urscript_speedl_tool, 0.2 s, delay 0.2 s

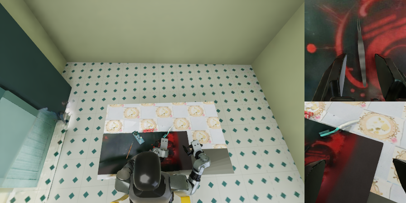R 262 1010 236, -34 59 73, 92 3 40, 82. L 84 1139 222, 4 95 32, 99 1 -15, 36. Camera 1156, 0 87 50, 100 0 0

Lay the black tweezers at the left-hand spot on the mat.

speedl(in_tool([0.000, 0.000, 0.000, 0.00, 0.00, 0.00]), a=5) # right
rq_move(0) # right
speedl(in_tool([-0.006, 0.001, 0.014, 0.00, 0.00, 0.00]), a=5) # left
rq_move(143) # left
